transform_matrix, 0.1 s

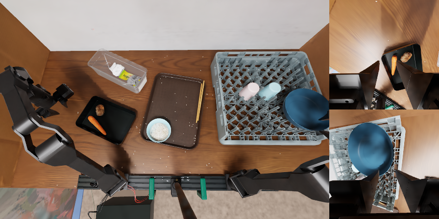R 210 -548 214, 29 -6 -96, -96 -1 -29, 40. L 301 511 161, 0 0 -100, 73 -68 0, 39. Camera 63 38 798, 35 2 -94, 0 -100 -2
right matrix: -0.011 -0.957 0.289 0.210 -0.998 -0.006 -0.059 -0.548 0.058 -0.290 -0.955 0.214; gripper: 0.040
left matrix: 0.685 0.729 0.005 0.301 0.729 -0.685 0.004 0.511 0.006 0.000 -1.000 0.161; gripper: 0.039

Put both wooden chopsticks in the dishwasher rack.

left matrix: 0.688 0.726 0.006 0.302 0.726 -0.688 0.006 0.510 0.008 0.000 -1.000 0.159; gripper: 0.040
